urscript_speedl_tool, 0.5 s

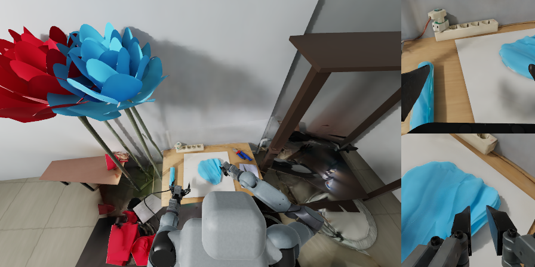R 145 1129 611, -43 62 65, 67 -27 70, 19. L -136 1108 487, 15 29 95, 99 2 -16, 101. Camera 1249, -1 77 64, 100 1 0

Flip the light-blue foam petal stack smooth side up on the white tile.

speedl(in_tool([0.044, -0.017, 0.100, 0.24, -0.12, -0.34]), a=5) # right
rq_move(237) # right
speedl(in_tool([0.000, 0.000, 0.000, 0.00, 0.00, 0.00]), a=5) # left
rq_move(0) # left
